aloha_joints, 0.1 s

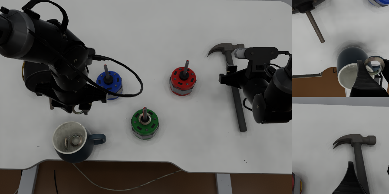R joints 10 141 -39 6 -65 1, 414 -262 73, 84 4 -54, 4 -100 0, 54. L joints -36 111 -52 10 33 -37, 260 146 127, -2 3 -100, -10 -100 -3, 31. Camera 4 -7 685, 45 0 -89, 1 -100 1
[-0.636, 1.937, -0.910, 0.168, 0.581, -0.654, 0.31, 0.168, 2.453, -0.688, 0.109, -1.133, 0.019, 0.54]

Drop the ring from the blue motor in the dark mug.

[-0.662, 1.885, -0.760, 0.204, 0.457, -0.686, 0.20, 0.168, 2.453, -0.688, 0.109, -1.133, 0.019, 0.56]
